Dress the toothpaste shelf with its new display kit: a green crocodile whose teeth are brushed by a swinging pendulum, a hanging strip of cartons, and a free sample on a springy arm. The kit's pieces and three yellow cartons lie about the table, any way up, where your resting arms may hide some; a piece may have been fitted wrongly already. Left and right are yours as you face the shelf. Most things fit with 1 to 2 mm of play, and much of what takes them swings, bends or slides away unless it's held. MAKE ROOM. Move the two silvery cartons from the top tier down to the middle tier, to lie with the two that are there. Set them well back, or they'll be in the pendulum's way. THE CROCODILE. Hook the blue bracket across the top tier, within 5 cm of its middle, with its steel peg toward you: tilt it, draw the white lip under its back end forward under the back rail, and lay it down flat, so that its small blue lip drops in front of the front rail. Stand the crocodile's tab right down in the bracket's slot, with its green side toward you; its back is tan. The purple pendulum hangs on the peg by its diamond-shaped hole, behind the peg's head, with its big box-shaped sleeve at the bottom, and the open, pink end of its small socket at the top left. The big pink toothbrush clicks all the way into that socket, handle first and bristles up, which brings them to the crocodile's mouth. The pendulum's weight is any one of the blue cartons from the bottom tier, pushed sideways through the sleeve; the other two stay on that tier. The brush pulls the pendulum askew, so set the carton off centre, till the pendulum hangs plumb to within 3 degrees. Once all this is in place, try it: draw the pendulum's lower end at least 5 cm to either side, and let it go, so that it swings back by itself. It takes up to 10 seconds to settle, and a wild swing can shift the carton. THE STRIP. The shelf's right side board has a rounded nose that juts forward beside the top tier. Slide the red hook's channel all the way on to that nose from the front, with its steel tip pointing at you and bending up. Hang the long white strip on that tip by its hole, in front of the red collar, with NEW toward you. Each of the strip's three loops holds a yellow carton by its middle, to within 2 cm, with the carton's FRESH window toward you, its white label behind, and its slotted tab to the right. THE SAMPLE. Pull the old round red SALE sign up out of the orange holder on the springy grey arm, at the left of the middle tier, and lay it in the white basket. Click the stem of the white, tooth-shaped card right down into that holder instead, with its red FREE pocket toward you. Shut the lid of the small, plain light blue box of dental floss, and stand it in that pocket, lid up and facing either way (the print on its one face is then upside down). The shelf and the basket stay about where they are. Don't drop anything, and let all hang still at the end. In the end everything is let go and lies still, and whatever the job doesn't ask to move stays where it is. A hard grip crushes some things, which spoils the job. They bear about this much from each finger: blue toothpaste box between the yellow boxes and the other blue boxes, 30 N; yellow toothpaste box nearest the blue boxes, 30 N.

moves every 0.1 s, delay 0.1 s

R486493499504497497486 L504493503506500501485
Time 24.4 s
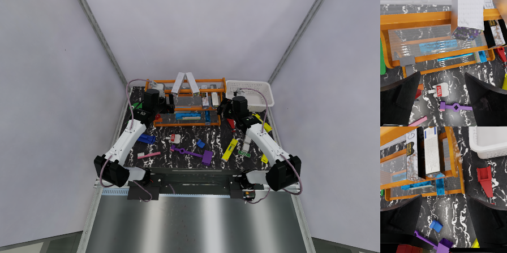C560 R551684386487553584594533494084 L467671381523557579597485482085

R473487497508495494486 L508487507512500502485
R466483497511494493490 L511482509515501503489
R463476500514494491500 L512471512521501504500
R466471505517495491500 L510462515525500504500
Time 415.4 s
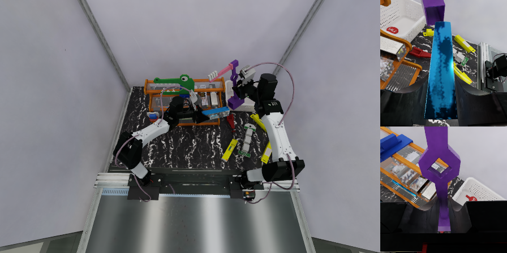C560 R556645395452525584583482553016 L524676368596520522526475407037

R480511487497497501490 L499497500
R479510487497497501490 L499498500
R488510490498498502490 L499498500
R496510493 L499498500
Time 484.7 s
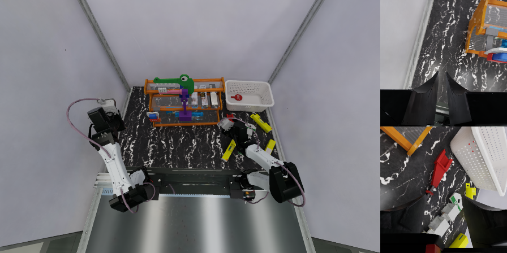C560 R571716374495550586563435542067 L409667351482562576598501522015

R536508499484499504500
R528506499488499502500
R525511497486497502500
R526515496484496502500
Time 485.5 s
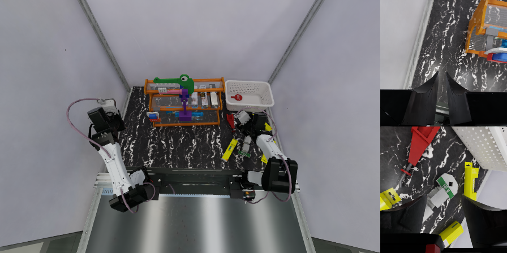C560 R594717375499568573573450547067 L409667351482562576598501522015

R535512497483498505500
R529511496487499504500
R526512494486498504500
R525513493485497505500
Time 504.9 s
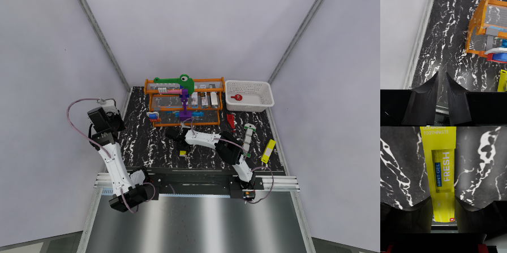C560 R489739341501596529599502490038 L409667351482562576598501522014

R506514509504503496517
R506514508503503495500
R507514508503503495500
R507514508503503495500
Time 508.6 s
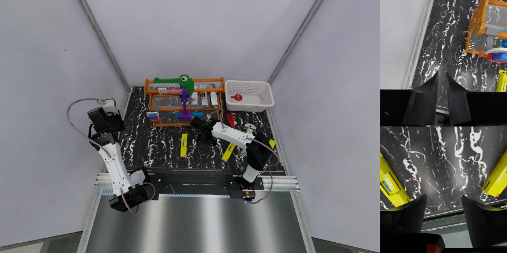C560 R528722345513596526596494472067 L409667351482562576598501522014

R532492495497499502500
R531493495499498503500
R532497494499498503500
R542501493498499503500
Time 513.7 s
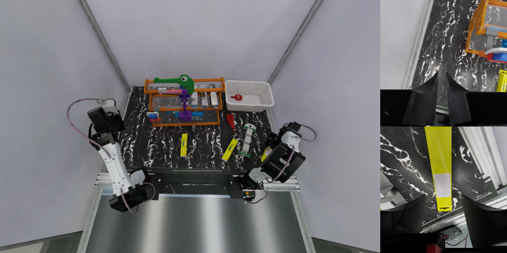C560 R630730336518597516580495441067 L409667351482562576598501522014

R502495507504498501500
R501495507504498500500
R501495507503498500500
R501495507503498500500
R502495507503498500500
R501496507503498500500
R501495507503498500500
R501496507503498500500
R501496507503498500500
R501495507503498500500
R501495507503498500500
R501495507503498500500
R501495507503498500500
R501496507503498500500
R501496507503498500500
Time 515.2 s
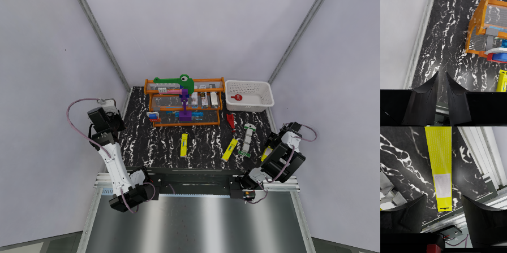C560 R630730336518597517580496441067 L409667351482562576598501522014

R500498505502498501500
R500498504
R500498503
R500499503
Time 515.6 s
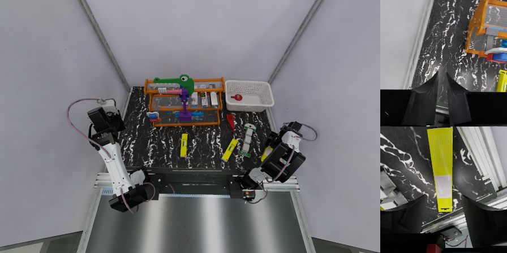C560 R630729337517597518581497441067 L409667351482562576598501522014

R500499502
hold
hold
hold
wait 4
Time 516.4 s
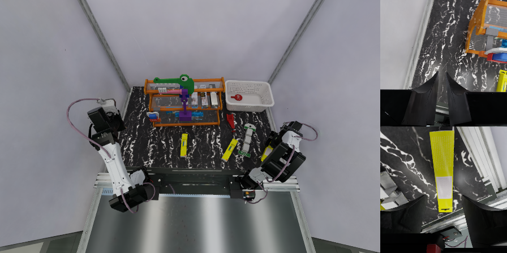C560 R630729338517597519581497442067 L409667351482562576598501522014

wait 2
R503510505501499499500
R505518510
R506519512
R504522510
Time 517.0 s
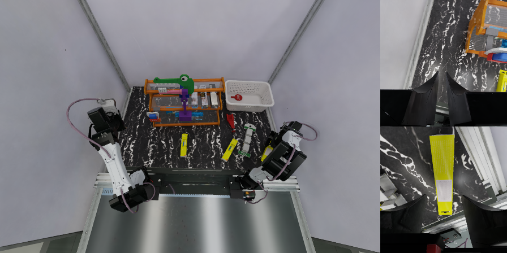C560 R632731339517597520582498442067 L409667351482562576598501522014

R502520507501499499500
R500517505
R497518501
R495519499
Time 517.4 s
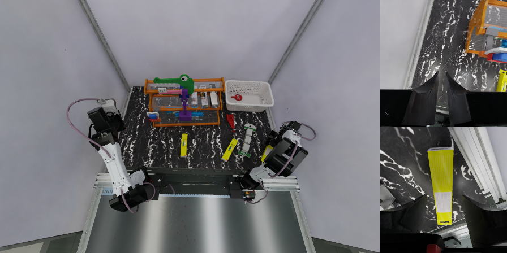C560 R634734342518596521582497442067 L409667351482562576598501522014

R494519498498499501500
R494516498
R493515498
R493515497
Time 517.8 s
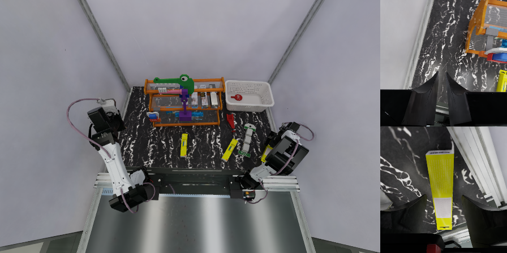C560 R635738343517596521582498442067 L409667351482562576598501522014

R493517497
R492517496
R492515496
R492511496
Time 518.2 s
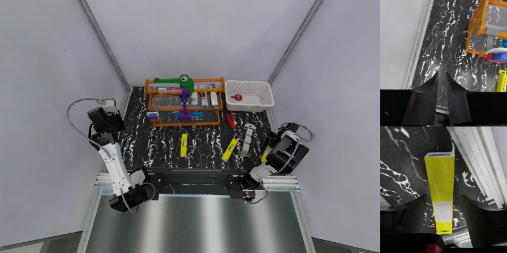C560 R635740343517596521582498442067 L409667351482562576598501522014

R492509496
R492509496
R491509495498499502500
R491509495498499502500
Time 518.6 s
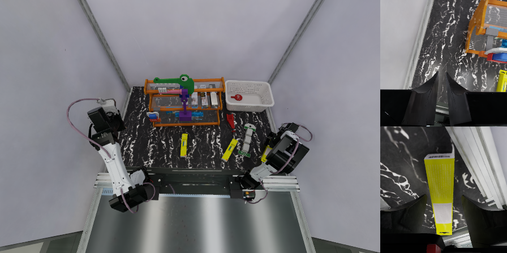C560 R635740343518596521582498442067 L409667351482562576598501522014

R491509495498499502500
R491508495
R491508495
R492507496
R493506497
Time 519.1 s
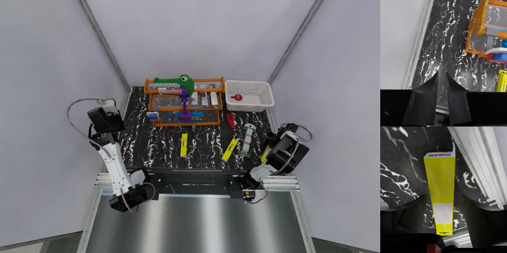C560 R635741343517596521582498442067 L409667351482562576598501522014

R493506497
R493506497
R493506497
R494505497
R497503498
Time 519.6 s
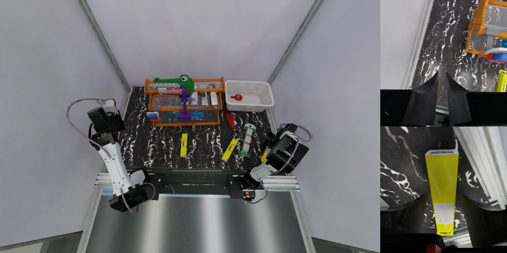C560 R633742342516597520582498443067 L409667351482562576598501522014

hold
hold
R500500500500500499491
R500500500500500500491
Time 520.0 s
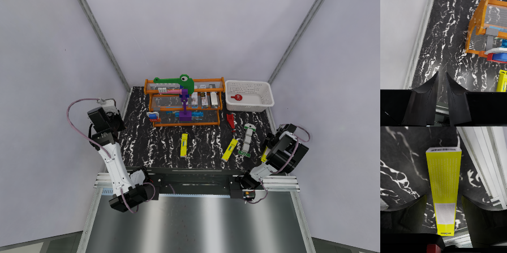C560 R633742342516597520582498443065 L409667351482562576598501522014

R500500500500500500482
R501499500500500500482
R501499500500500500482
R501499500500500500482
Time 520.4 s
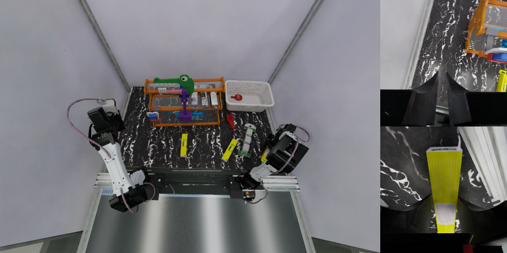C560 R633743342516597520582498444043 L409667351482562576598501522014

R501499500500500500482
R501499500500500500482
R501499500500500500491
R501499500500500500491
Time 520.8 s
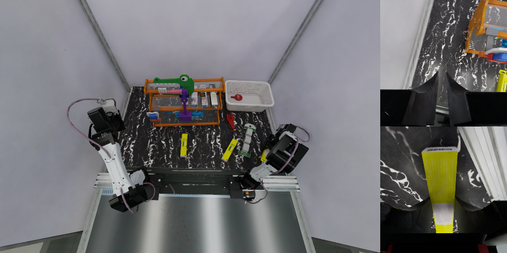C560 R633743342516597520583498444037 L409667351482562576598501522014

R501499500500500500491
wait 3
R495483501500497499490
R489466501500494499490
R477460501500486499490
R469456504502480498490
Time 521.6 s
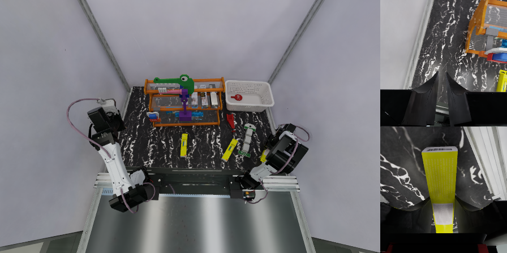C560 R630740341514597518584498446037 L409667351482562576598501522014

R464460506503476498490
R460466503501474499490
R460469502500474500490
R460469502501473499490
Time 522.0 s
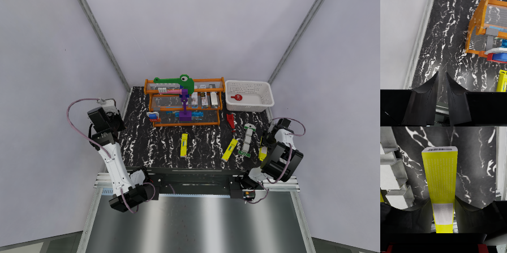C560 R619731343510597522595498468037 L409667351482562576598501522014

R462468503502474499490
R462467503502474499490
R462467503502474499490
R461467503502474499490
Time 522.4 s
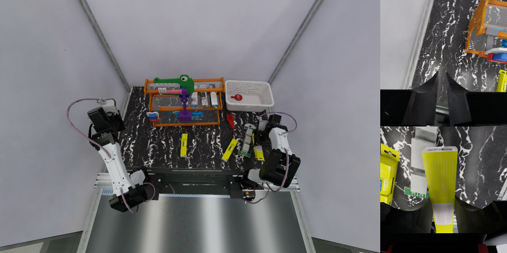C560 R605724344503597523600498495037 L409667351482562576598501522014

R460468502502474500490
R460468501502474500490
R461468501502475500490
R461468500502475500490
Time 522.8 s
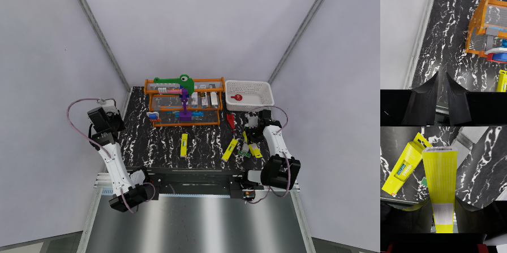C560 R592717345497597523597498524037 L409667351482562576598501522014

R461471500502475500490
R461474501502475500490
R462481502502475501490
R462486503502475501490
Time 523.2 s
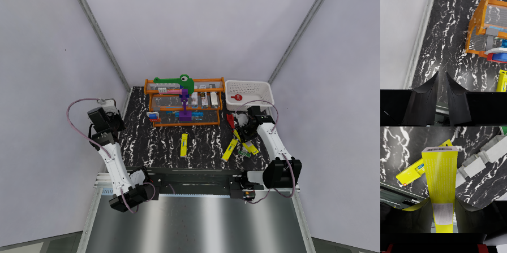C560 R579711345491597521587497549037 L409667351482562576598501522014

R463495505501475501490
R463501507501474500490
R463507510501474501490
R462511514503474501490
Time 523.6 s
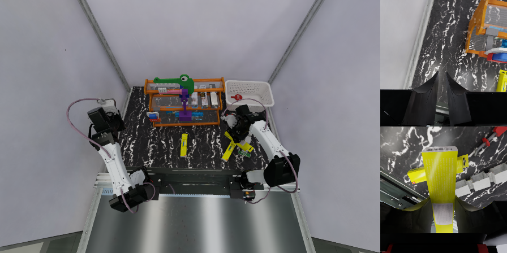C560 R567711344486598516571499571037 L409667351482562576598501522014

R461513518504474502490
R460514520505474503490
R459514521505474503490
R459514521506473504490
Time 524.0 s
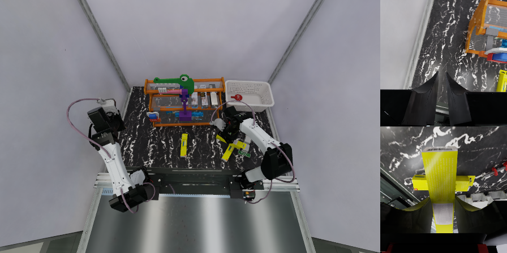C560 R557718346483598509549501587037 L409667351482562576598501522014

R457513521506473504490
R456513521506473505490
R456513521505473504490
R456513521505472504490
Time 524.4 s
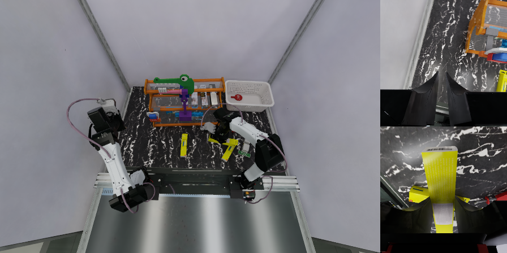C560 R546725349481598504525501597037 L409667351482562576598501522014

R456513519504473504490
R457513518504473505490
R468506514504480505490
R473507513504484505490
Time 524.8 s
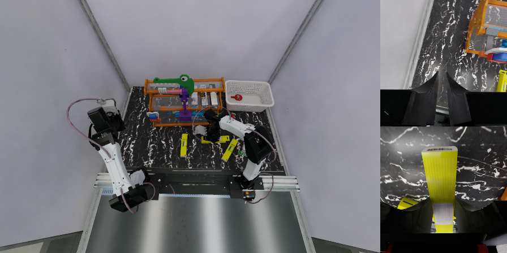C560 R535733352480598498499501600037 L409667351482562576598501522014

R477506512505488505490
R480504511504491505490
R483507509504494504490
R487507508503497504490
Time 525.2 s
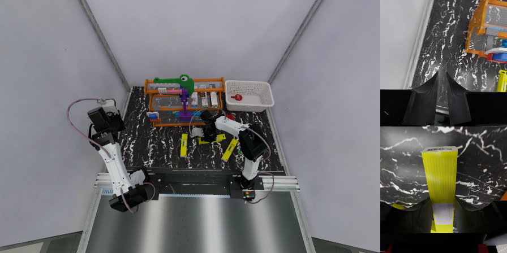C560 R531737354478598497487500599037 L409667351482562576598501522014

R489508507503498504490
R492509504502499503490
R494509500
R497510496499499501490
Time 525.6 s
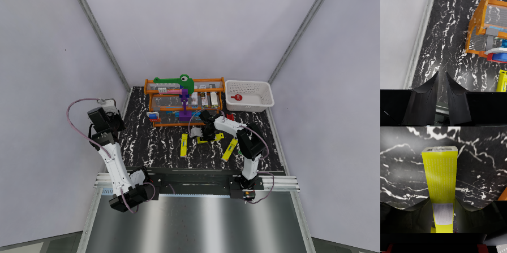C560 R529739356476597500486496599037 L409667351482562576598501522014

R499512494
R499512493
R499510493
R499507494
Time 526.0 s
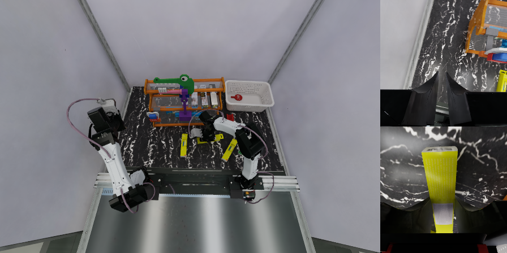C560 R529742356477597500485497599037 L409667351482562576598501522014

R498504496
R498503495498499501520
R498502495498499501520
R498502495498500500517
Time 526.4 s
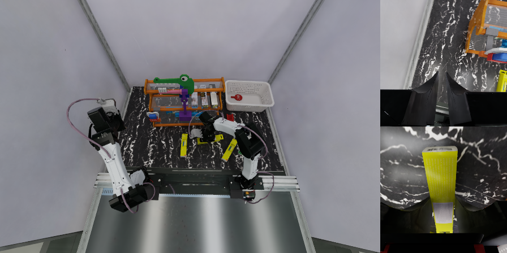C560 R529742356476597500485497599047 L409667351482562576598501522014

R498502495
R498502495
R498502495
R498501495
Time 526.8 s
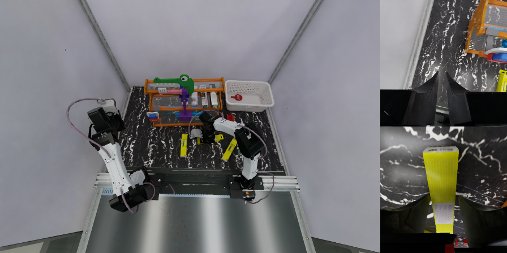C560 R529743356476597499485497599056 L409667351482562576598501522014

R499501496
R499501496
R500501497
R500501496
R500501496
R500501496
R500501497
R500501496
R500501497
R500501497
R500501497
R500501497
R499501497
R500501497
R500501497
R500501497
R500501497
R500501497
R500501497
R501501498
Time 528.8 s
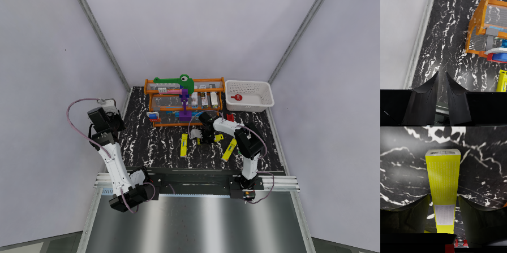C560 R528743355476597499484497599056 L409667351482562576598501522014

R501501498
R502501499
R501501499
R502500499
R502500499
R501500499
R502501499
R508487498
R514473497497501499500
R517461502500503501522
